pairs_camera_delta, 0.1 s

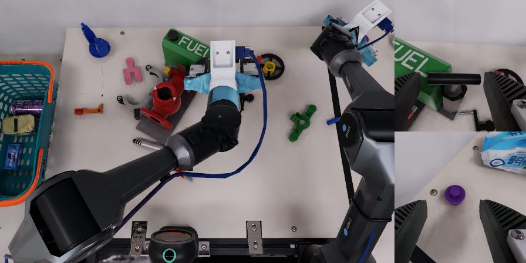R 444 -253 756, 66 -28 70, 59 77 -24, 59. L 63 -161 642, 10 -65 75, 99 1 -12, 74. Camera 709, -1 -28 -96

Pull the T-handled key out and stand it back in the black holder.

R: position x=+0 y=+0 z=+0 grip=-1 | L: position x=+0 y=+9 z=-6 rotation rx=+0.0 ry=-0.3 rz=+0.3 grip=+1
